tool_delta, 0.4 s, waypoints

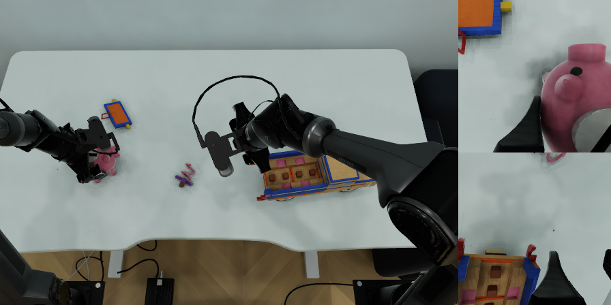R 36 695 329, -17 94 30, -38 -34 86, 48. L -320 804 330, 23 96 13, 48 1 -88, 76. Camera 854, 1 92 40, 100 -1 0

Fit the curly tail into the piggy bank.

R573497550487508440499 L500500500500500500459
